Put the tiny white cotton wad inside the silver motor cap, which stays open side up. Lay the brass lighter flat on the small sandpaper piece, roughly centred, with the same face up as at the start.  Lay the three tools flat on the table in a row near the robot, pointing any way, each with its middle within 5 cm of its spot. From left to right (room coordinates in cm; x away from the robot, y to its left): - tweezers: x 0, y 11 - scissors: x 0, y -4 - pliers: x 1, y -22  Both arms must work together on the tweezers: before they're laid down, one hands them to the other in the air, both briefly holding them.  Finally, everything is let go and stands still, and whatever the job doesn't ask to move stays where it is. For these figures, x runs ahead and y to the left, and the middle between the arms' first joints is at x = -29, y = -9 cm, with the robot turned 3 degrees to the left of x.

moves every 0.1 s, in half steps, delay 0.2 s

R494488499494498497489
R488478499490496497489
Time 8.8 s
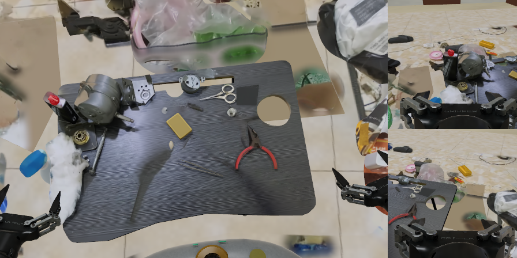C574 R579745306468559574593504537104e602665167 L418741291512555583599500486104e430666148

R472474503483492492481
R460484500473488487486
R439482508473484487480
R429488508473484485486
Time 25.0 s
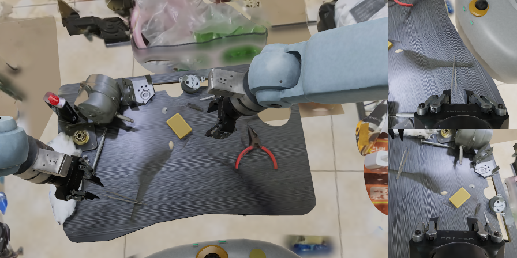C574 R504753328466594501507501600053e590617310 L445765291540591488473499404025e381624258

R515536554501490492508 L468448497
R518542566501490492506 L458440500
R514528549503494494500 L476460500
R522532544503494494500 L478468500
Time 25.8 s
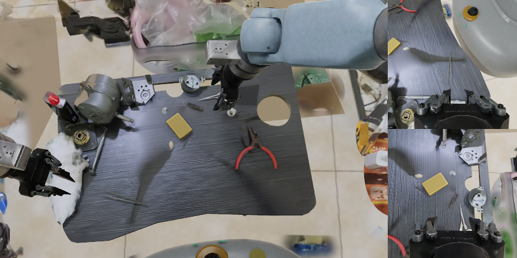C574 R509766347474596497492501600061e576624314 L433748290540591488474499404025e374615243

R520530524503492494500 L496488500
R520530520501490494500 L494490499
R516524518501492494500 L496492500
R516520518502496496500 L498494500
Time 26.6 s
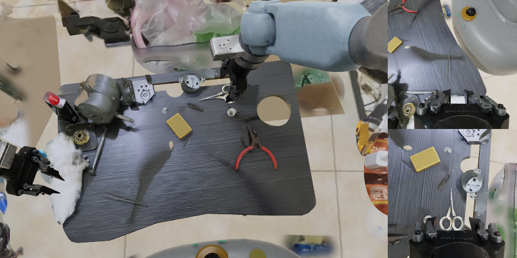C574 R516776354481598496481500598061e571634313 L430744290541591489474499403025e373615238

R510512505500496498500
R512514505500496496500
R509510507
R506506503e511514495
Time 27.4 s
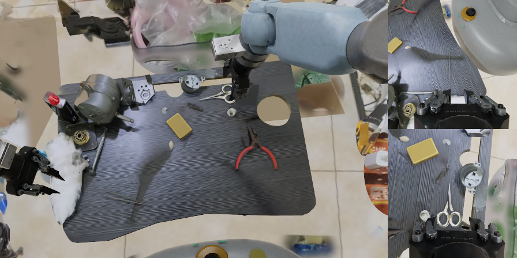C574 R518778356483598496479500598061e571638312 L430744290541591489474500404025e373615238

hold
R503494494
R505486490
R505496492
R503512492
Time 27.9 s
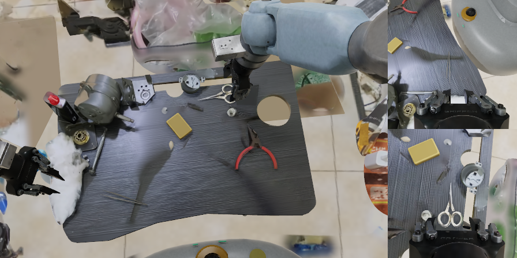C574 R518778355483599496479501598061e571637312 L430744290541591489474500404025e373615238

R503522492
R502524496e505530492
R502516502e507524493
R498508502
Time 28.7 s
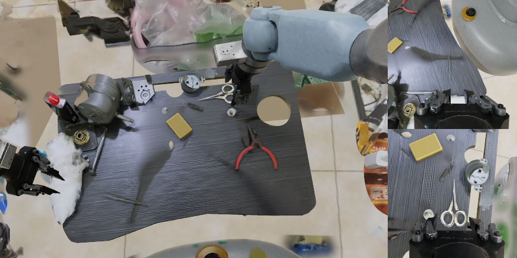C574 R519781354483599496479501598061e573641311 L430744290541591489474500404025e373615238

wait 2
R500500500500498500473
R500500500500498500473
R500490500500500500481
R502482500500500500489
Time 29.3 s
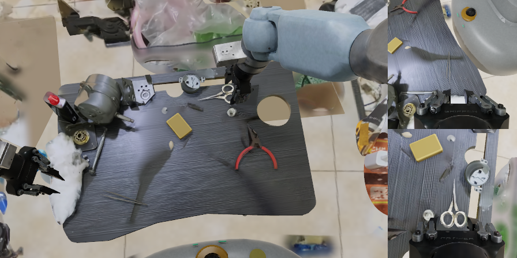C574 R519781354483598496478500598050e573640311 L430744290541591489474500404025e373615238

R500464502500500500489
R500450502500500500489e534472501
R498450500e534476499
R494458497
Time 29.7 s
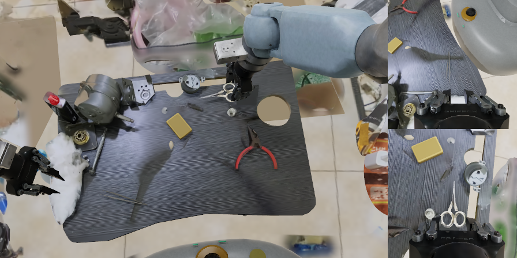C574 R519777354484599496478501598046e575638312 L430744290541591489474500404025e373615238

R494478495
R496492500
hold
hold
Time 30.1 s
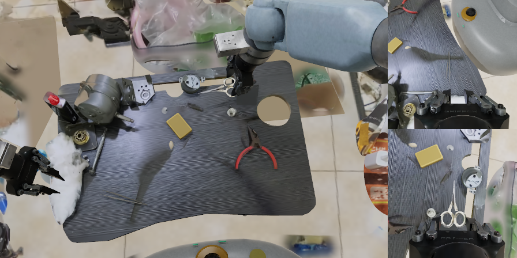C574 R519770354483599496478500598046e580634312 L430744290541591489474500404025e373615238

R497498488500504500490
R494498477500508500490
R484498452500514502490
R476498436500520502490
R479498444498514502490
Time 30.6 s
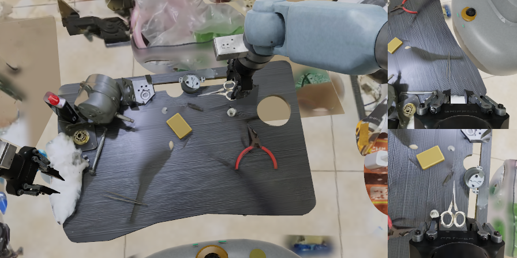C574 R519770351484599498484500599046e581634311 L430744290541591489474500404025e373615238

R477500440498512502490
R480498438500518500490
R473500419496516502490
R469500419498516502490
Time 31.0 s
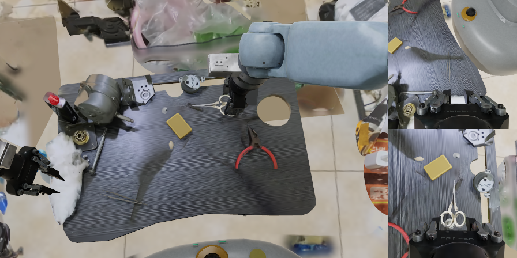C574 R515770341483599501497499600046e587635309 L430744290541591489474500404025e373615238

R473500423500518502490e509508495
R471498419498518502490e504504498
R479498426498516500490
R475498423498516502490
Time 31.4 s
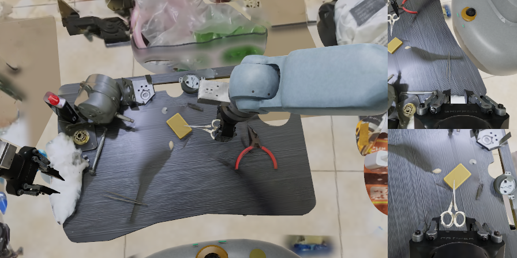C574 R510770326483599502512500599046e591638307 L430744290541591489474500404025e373615238

R477500424498518502490e492508499
R477500424498518500490e490514499
R477500424500516500490
R475498421500516502490
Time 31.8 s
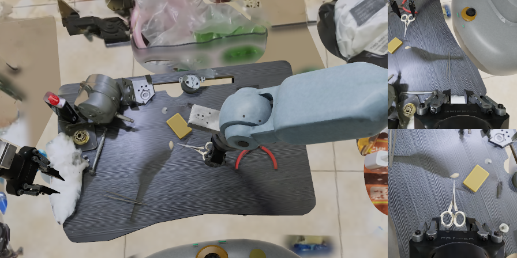C574 R506770313483599505527500596046e591641306 L430744290541591489474500404025e373615238

R473506421498518502490
R474512429498518502490e472522501
R478512438498516502490e463508511
R493504469500508500490
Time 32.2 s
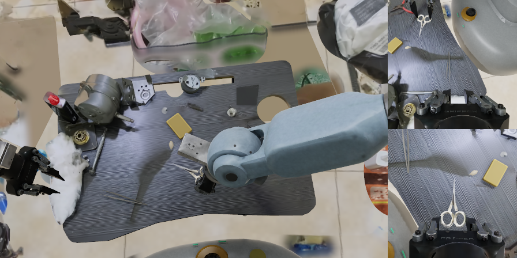C574 R503771300485599507538499592046e590648304 L430744290541591489474500404025e373615238

R496514482500504500490
R496524482500506500490e469500509
R496526478500506500490e463496513
R501518492502504498490
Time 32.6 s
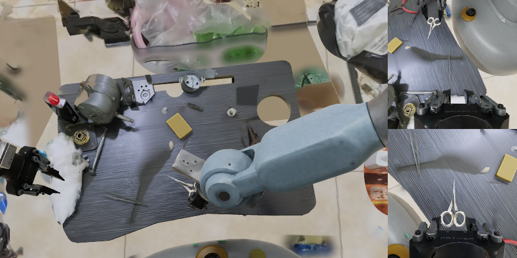C574 R499774291484598507546501589046e584650305 L430744290541591489474500404025e373615238

R502512498
R500512498
R500514500e484496505
R502516500e483496506
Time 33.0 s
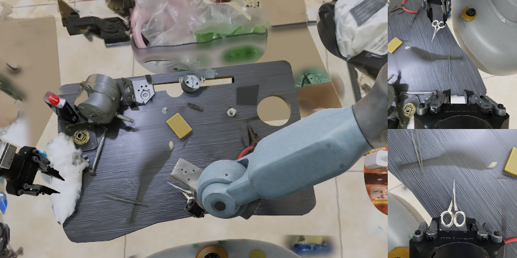C574 R498777289485598508549500587046e580650306 L430744290541591489474500404025e373615238

R504514504
R504510504
R500508500
R500508500
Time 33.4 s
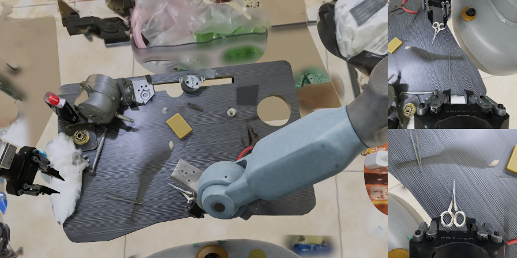C574 R498780289485598508549500587046e578650307 L430744290541591489474500404025e373615238

R500506500500502500514
R502504500500502500514
R500502500500500500511e494494503
Re493492505
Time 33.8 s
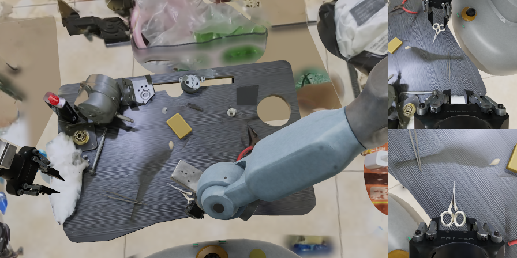C574 R498781288485598508549500587052e577651307 L430744290541591489474500404025e373615238

hold
R502500504
hold
hold
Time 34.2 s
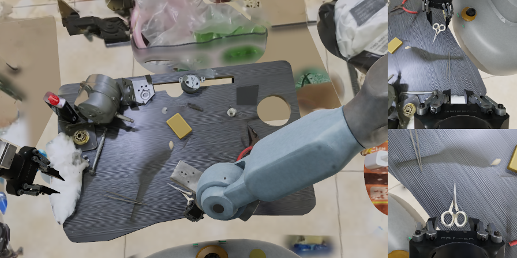C574 R498781288485598508549501587058e576650307 L430744290541591489474500404025e373615238

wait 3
R500488500
R500478500
R498464500500502500500
R496454502500504500500
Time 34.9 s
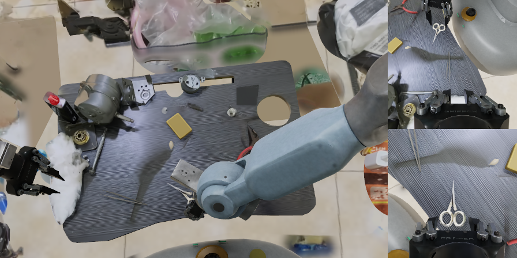C574 R499780289485599508549500587058e577649307 L430744290541591489474500404025e373615238

R489466513500514502492
R484484523500524502492
R479496534500530500486
R476500544500534500490
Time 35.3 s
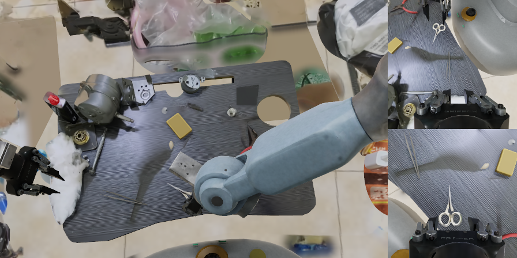C574 R498773291486599509556500583055e578647308 L430744290541591489474500404025e373615238

R469500555502534502485
R468500561500534500489
R468500563500536500485e489536487
R468500565502536502490e490542483
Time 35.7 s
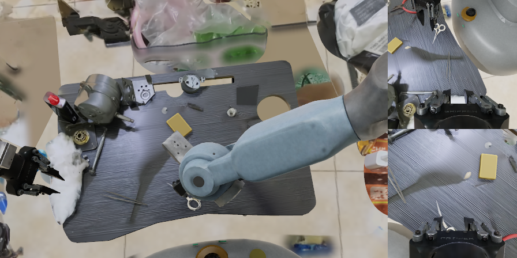C574 R494773299488599512572500569041e577650307 L430744290541591489474500404025e373615238

R481504532500522502494
R483502531500518500500
R481502532500524500500
R481500536500522500500e487526489
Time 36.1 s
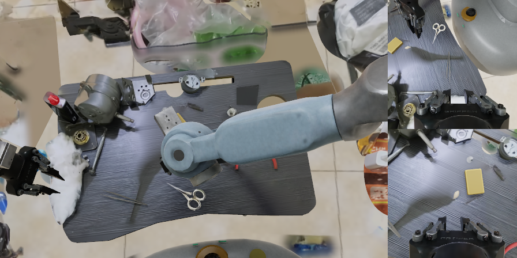C574 R488773310491598515587501550026e574656305 L430744290541591489474500404025e373615238

R488508525500518500500e492532483
R490514517500518500500
R491514511500514500500
R493510511500512500500
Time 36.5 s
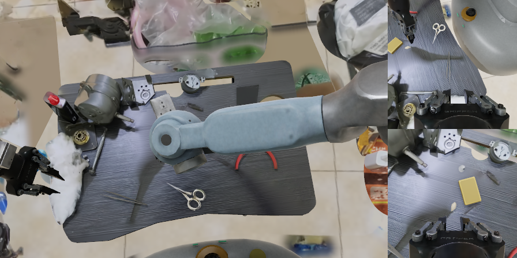C574 R485774316493598516593500537026e571660303 L430744290541591489474500404025e373615238

R495508510500510500500
R495510508500508500500
R495512506498508500500e497524486
R497512506498508500500e500526482
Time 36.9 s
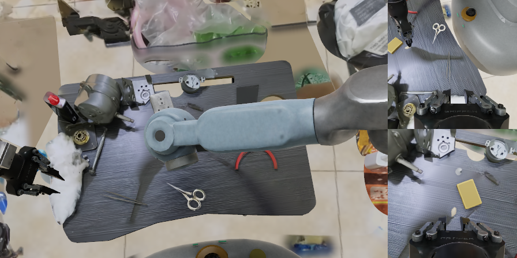C574 R484776319495598517596500529026e569663302 L430744290541591489474500404025e373615238

R496510502
R498504500
hold
hold
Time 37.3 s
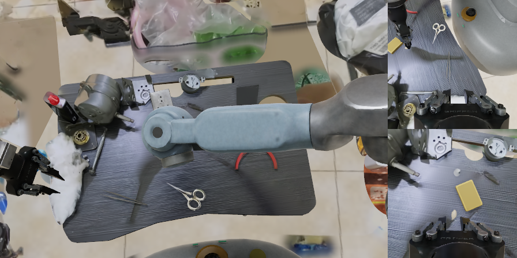C574 R484778320496599516597500525026e568666300 L430744290541591489474500404025e373615238

hold
R500510504500504500500
R501520510500506500500
R501518510500506500500
R501512508
R500506504e501512490
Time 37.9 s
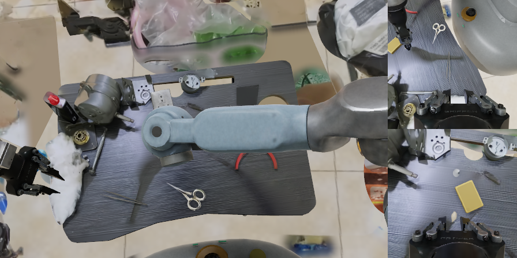C574 R483780321496599516597500523026e568667299 L430744290541591489474500404025e373615238

Re503512492
hold
hold
R502500500500502500481
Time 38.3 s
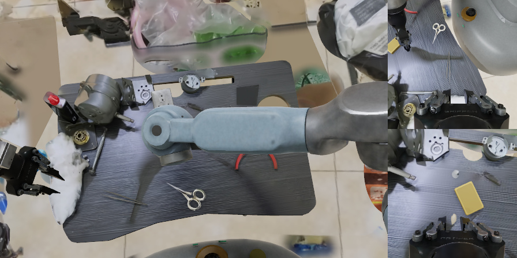C574 R483781322496599517598501522026e567669298 L430744290541591489474500404025e373615238

R502500500500502500481
R500490500500500500488
R498482500
R496464500
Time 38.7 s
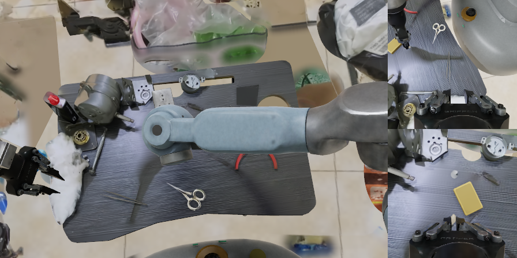C574 R484781322496599517598500521009e568668298 L430744290541591489474500404025e373615238

R496450500
R494450501e518496502
R494456501e514498499
R494478495
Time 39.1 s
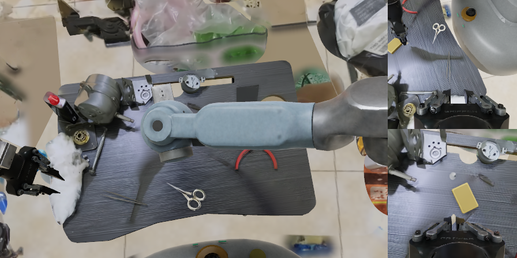C574 R484774322497599517598500521009e570667299 L430744290541591489474500404025e373615238

R496492498
hold
hold
hold
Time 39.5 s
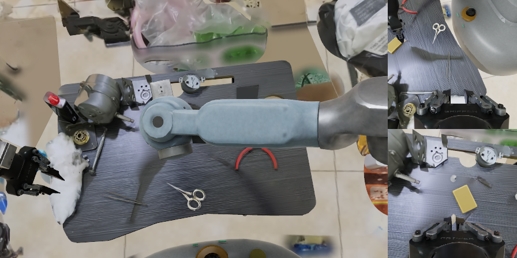C574 R484770322496599517598500521009e571666299 L430744290541591489474500404025e373615238

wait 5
R501500508
R505500516502498500500
R512500543506494503500
R521502560508490503500
R528502571508490501500
R526502571506492499500
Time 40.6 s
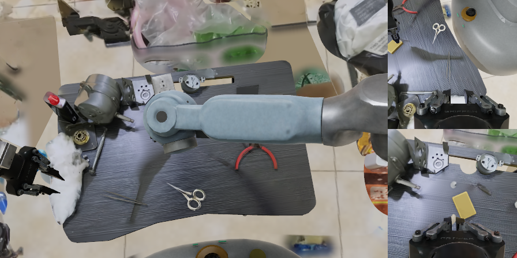C574 R484770327494598519597502525009e573665300 L430744290541591489474500404025e373615238

R524502568506494499500
R526502569506494501500e510490505
R528504571506492501500e510488505
R526502569506494501500
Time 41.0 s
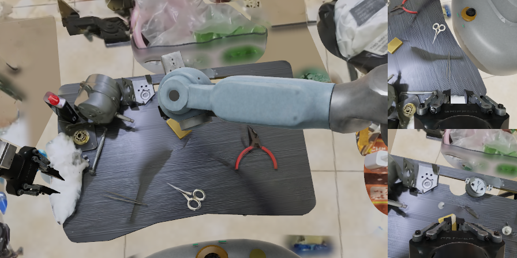C574 R489770341491597523595501532009e575661302 L430744290541591489474500404025e373615238

R522506564506494501500
R521512554506494501500
R522514544504494500500
R515520532504496500500e491484509
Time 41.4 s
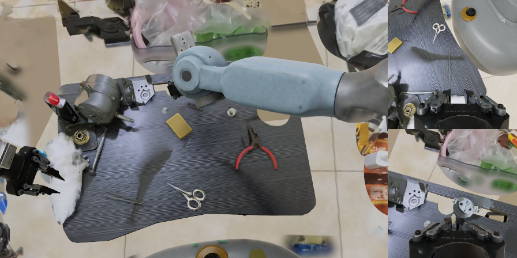C574 R492770354488596526593501537009e576659303 L430744290541591489474500404025e373615238

R514524523e487486509
R509522515502496498500
R505518512
R505516509
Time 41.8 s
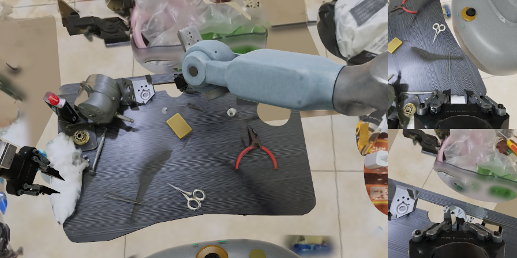C574 R494773359487595528592501540009e575657304 L430744290541591489474500404025e373615238

R502518502
R502520496
R502518496e489494505
R502512498e489490507
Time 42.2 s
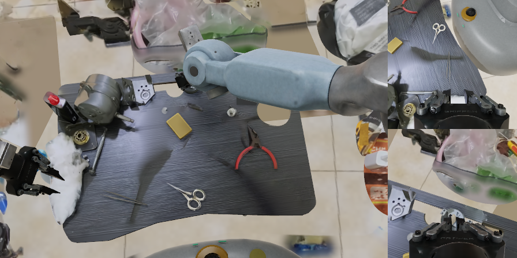C574 R495776361487595528591500541009e573657304 L430744290541591489474500404025e373615238

R504506504
R502504504500500500509
R500504502500500500509
R500504500500500500507
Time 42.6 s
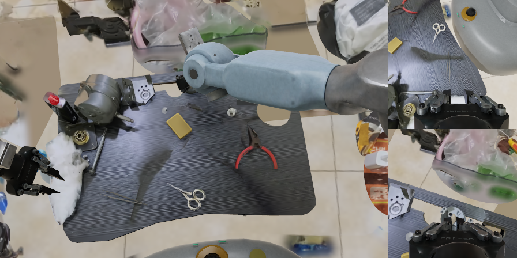C574 R495779360487595528591501541009e572656305 L430744290541591489474500404025e373615238

hold
hold
hold
hold
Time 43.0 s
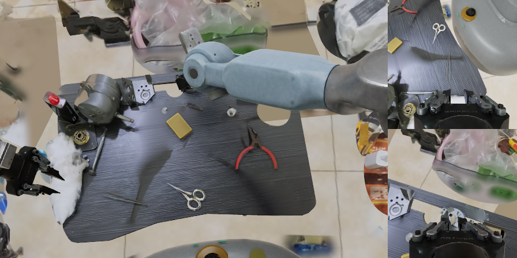C574 R495779361487595528591501541017e572656305 L430744290541591489474500404025e373615238

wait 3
R500488500
R500478500
R498462496
R495452491500496500500
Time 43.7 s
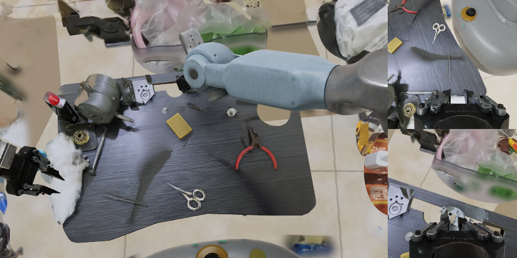C574 R495778360487595528591500541017e572656305 L430744290541591489474500404025e373615238

R487466469496490500516
R481482448492484497516
R480496432490482495526e495482510
R480498430492484495518e493482509
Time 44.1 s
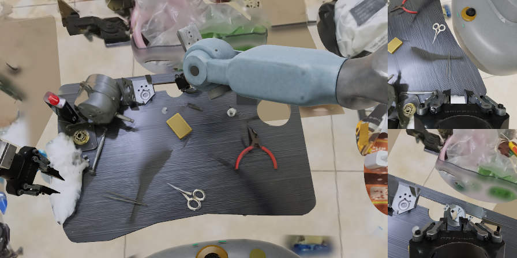C574 R494772356487596526589500545026e575652306 L430744290541591489474500404025e373615238

R482496436494486497511
R488498461496492500500
R493504471496492498507
R495510469496490496507e483488508
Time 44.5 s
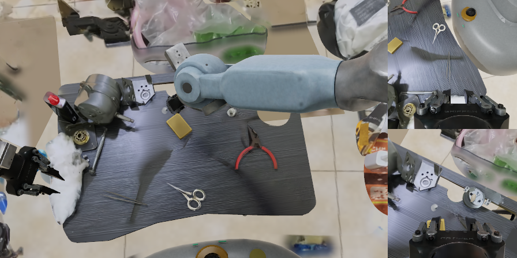C574 R491771344487597519585501553047e574650308 L430744290541591489474500404025e373615238

R491512467496490498505e479486508
R492508475498492498500
R496506482498494498500
R495504486
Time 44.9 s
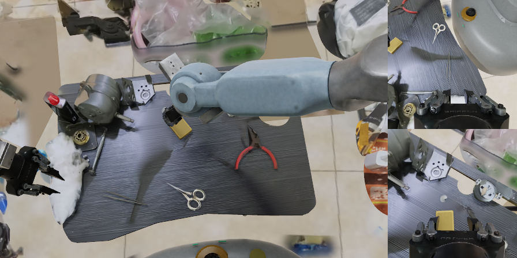C574 R490774338488598516581500558054e572649308 L430744290541591489474500404025e373615238

R497506488498498500500
R497508486498496498500e485488507
R497508486e481486508
R499504494500496498500
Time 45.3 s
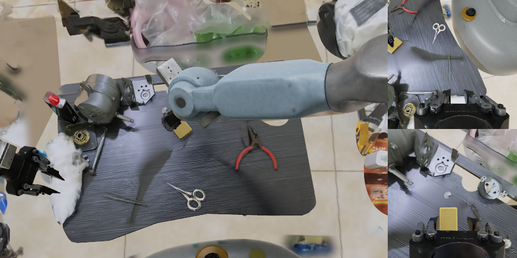C574 R489775336488598515580500560054e571649308 L430744290541591489474500404025e373615238

R500504496
hold
hold
hold
